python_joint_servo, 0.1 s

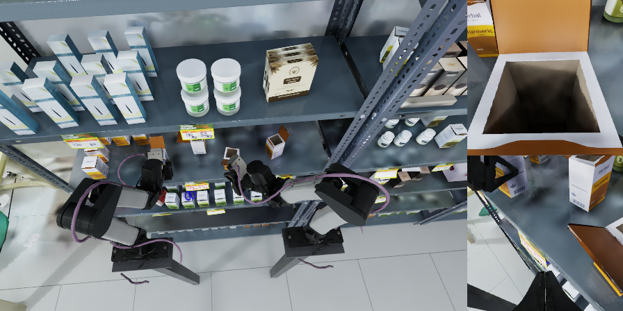R joints 50 83 22 35 -5 7, 230 -15 118, 51 73 -45, 77 -63 -15, 0. L joints -19 86 14 40 -20 -8, 332 256 80, 87 7 -49, 5 -100 -6, 56. Camera -190 -27 974, 51 -2 -86, -7 -100 -2
right.servo_j([0.869, 1.451, 0.376, 0.607, -0.085, 0.128])
right.gripper.move(0.000)
left.servo_j([-0.337, 1.502, 0.245, 0.700, -0.358, -0.147])
left.gripper.move(0.056)

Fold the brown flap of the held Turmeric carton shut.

right.servo_j([0.946, 1.571, 0.464, 0.699, 0.054, 0.159])
left.servo_j([-0.213, 1.450, 0.215, 0.714, -0.075, 0.003])
left.gripper.move(0.050)
